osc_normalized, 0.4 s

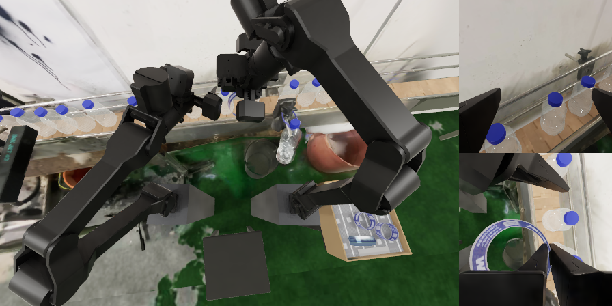R 275 -17 259, 26 32 -91, 96 0 28, 1. L 312 92 242, 86 -37 -37, -41 -91 -4, 86. Camera -17 1 635, 31 2 -95, 1 -100 -2

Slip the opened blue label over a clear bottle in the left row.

[-0.015, 0.001, -0.005, -0.007, 0.011, 0.009, 1.00, -0.357, -0.325, -0.161, -0.131, -0.245, -0.353, -1.00]
